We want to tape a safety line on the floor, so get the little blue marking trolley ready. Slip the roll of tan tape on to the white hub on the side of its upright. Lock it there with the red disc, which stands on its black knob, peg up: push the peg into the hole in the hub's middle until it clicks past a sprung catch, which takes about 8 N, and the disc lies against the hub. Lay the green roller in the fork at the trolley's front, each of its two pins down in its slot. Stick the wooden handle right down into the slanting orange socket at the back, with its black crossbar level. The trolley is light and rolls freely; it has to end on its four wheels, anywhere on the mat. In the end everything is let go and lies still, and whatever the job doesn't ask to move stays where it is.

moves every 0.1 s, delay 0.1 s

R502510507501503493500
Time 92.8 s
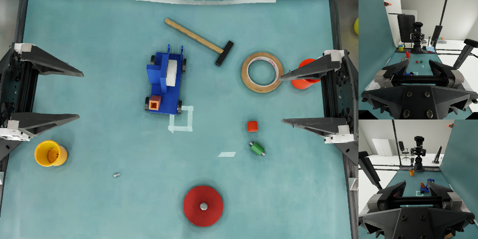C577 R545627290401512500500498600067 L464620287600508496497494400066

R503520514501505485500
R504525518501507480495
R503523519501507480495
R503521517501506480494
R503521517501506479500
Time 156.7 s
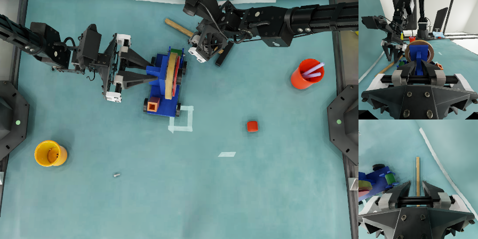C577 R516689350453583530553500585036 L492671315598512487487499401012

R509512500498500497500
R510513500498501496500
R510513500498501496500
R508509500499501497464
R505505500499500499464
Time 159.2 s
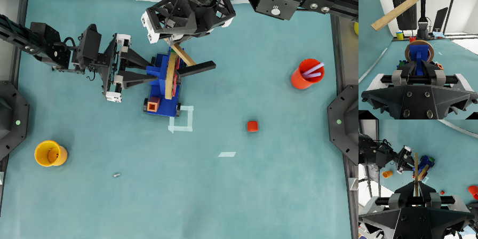C577 R501634315471595493590530532010 L492671315598512487487499401012

R488479471490506497492
R489483470490505496492
R487487465488508495492
R485493458487509493492
R484497454486508493492
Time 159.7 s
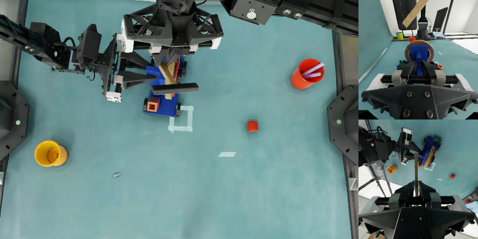C577 R495630302479595478596524512010 L492671315598512487487499401012

R488496467491505496492
R489500470492505495492
R487505469491507493492
R490504473492506494492
R490506469492505494492
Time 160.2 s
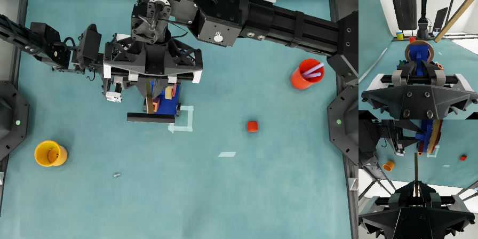C577 R490634289488593465599512496010 L492671315598512487487499401012

R489508469492506493492
R491508471493506493492
R494510480495504495492
R496508489496503498492
R497508495497502499492
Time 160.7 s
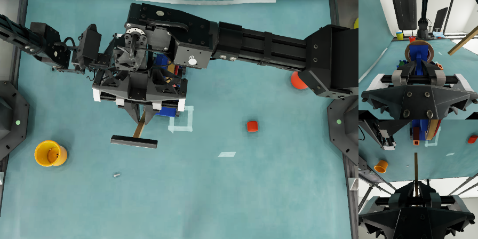C577 R486641279495590457599499487010 L492671315598512487487499401012

R498508497498502499492
R499505498
R500502500
R500501502
R500500504
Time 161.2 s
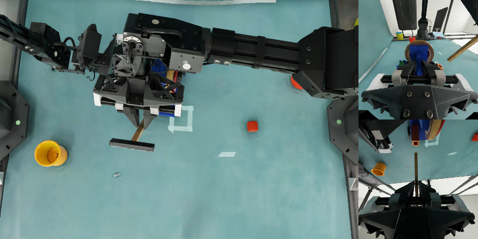C577 R485647279497589455599496485010 L492671315598512487487499401012

R500500504
R500500504500499502492
R500498503
R500496501
R500493500
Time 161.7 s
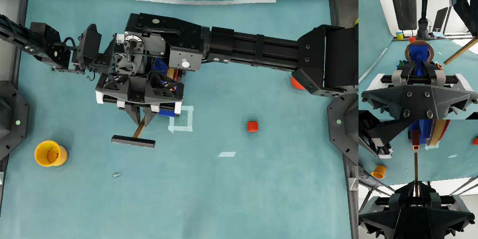C577 R485650280497589454599496485010 L492671315598512487487499401012

R500492500
R500493500
R500493499
R500493500
R500493500
R500493499
R500493500
R500493499
R499495499
R499498499
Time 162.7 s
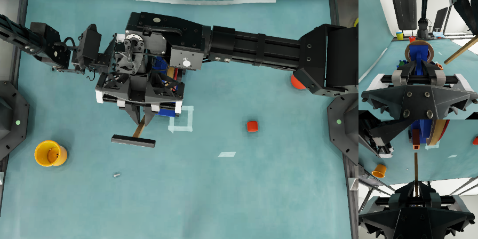C577 R485649280496589454599497485010 L492671315598512487487499401012

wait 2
R500501502
R502504504
R503505506
R503507506
R503508506
R502510505
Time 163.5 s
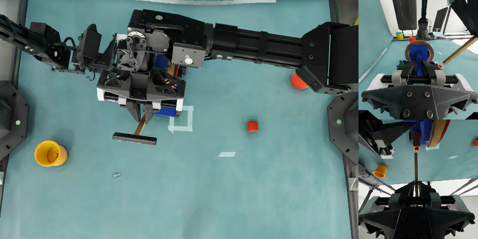C577 R485649281495589454599498485010 L492671315598512487487499401012

R502507503
R502506502
R502504502
R502504502
R502504501
R501504501
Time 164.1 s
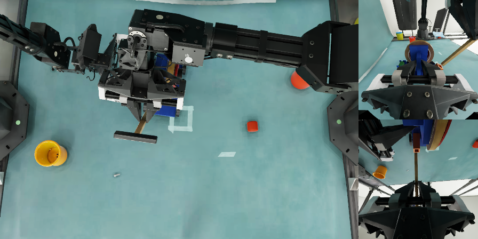C577 R486650282495589454599498485010 L492671315598512487487499401012

R501503501
R501502501
hold
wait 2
R501502500
R502504500
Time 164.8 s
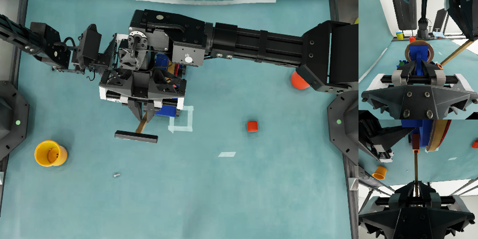C577 R486651283496589454599497485010 L492671315598512487487499401012

R501504501
R500502502
R500502502
R500502503
R500503502
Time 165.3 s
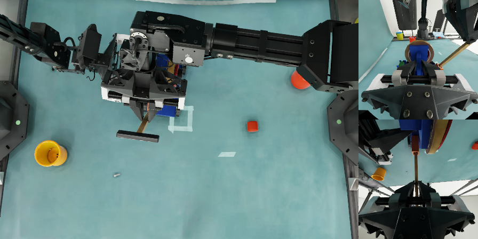C577 R486653283496589454599497485010 L492671315598512487487499401012

R500502503
R500505503499501500492
R500507504
R500508503499501499492
R500508502
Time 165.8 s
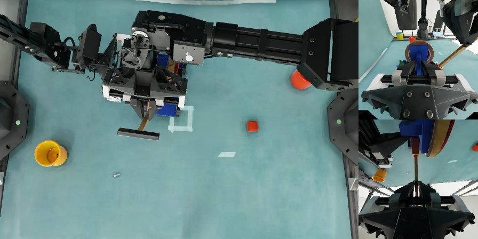C577 R486655284495589454599497485010 L492671315598512487487499401012

R501509501499500498492
R501511503498500498492
R500512504497501498492
R500512505498501498492
R500514505498501498492
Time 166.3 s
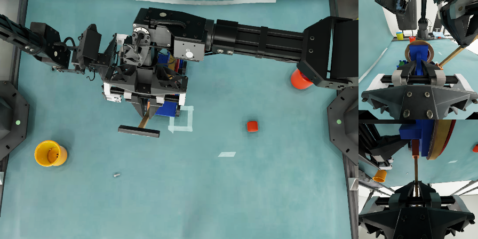C577 R487655285495588452599497484010 L492671315598512487487499401012

R501517506498501497492
R500517506498501497492
R500518506498501497492
R501518507498501498492
R501517506
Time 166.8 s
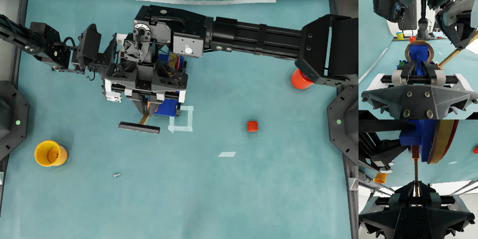C577 R487657287495587451599497484010 L492671315598512487487499401012

R501517506
R501517505
R501517504
R501515505
R500511506500500499492
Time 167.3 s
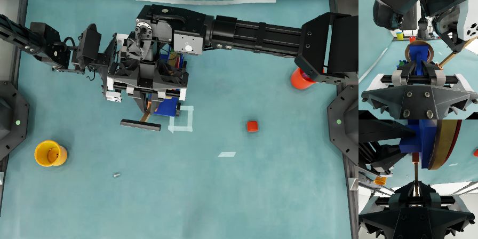C577 R487659289494587450599497484010 L492671315598512487487499401012

R500511505
R500511505
R500511505
R500510504
R500510504
R500510504
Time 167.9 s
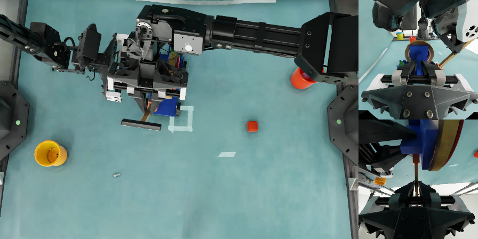C577 R487660289494586450599498485010 L492671315598512487487499401012

R500508503
R500505501
R500504501
R500504501
R500503500
R500500500
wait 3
R500500500500500500528 L499501501500499500529
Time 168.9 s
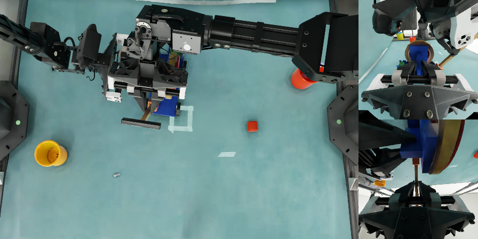C577 R487661290495586450599497484010 L492671315598512487487500401012

R500501500500500500528 L497502503500499500529
R498486508500501502520 L487504505500499501522
R496472513500501504500 L478507506
R499463516500500503500 L469505509499498503500
R503463515500500501500 L467503508500498503500
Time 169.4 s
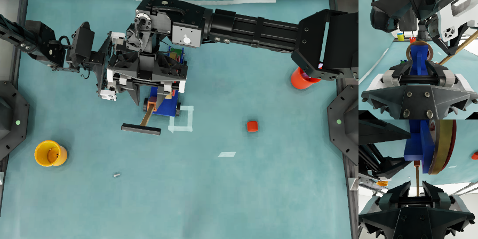C577 R486658294494587450599498483036 L488670316599510488488499401039

R504466511500499500500 L470503505
R503475506 L478505502
R501484501 L481504500
R500492498 L483504499500501502500
R499495497 L484504500
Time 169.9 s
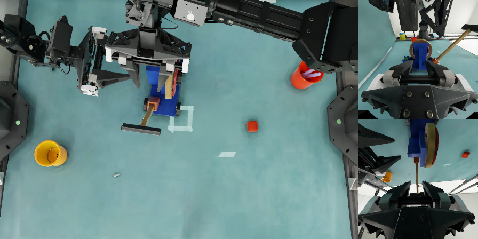C577 R488648299495587450599497484036 L478668318599510488488499401039

R499496497 L486504500
R499495497 L488504499
R499496496 L489505499
R499495497 L489505500500500502500
R499496497 L489505500
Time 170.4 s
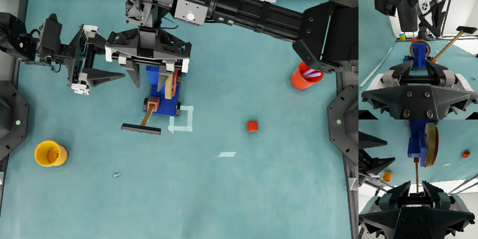C577 R488648299494587450599497483036 L474667318599510487487499401039

R499496498 L491506500
R500498498 L494507499
R500498498 L496508499
R500498498 L496507499
R500498498 L497508499
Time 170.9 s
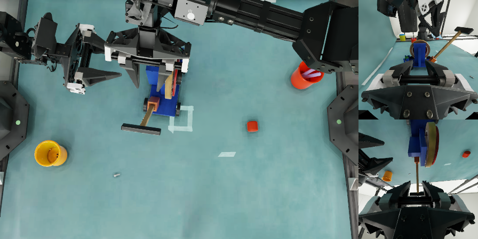C577 R488648299494587450599497483036 L472666318599509487487500401039

R500498498 L497507500
L497507500
L498506500
L499505499
L499504500
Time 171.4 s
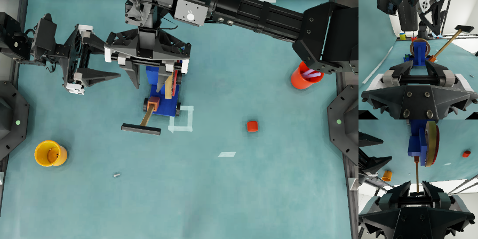C577 R488648298494587450599497484036 L472667318599511488488500401039

L500502500
hold
hold
hold
hold
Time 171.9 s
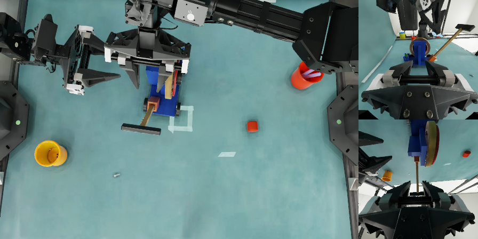C577 R488648298494587450599497484036 L471668318599512488488499401039

hold
hold
hold
hold
hold
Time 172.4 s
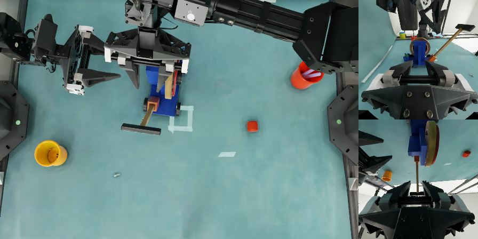C577 R488648298494587450599497484036 L471668318599512488488499401039

hold
hold
hold
hold
hold
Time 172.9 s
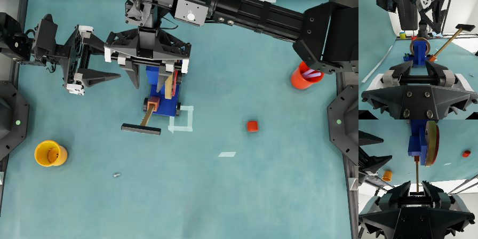C577 R488648298494587450599497484036 L471668318599512488488499401039

done
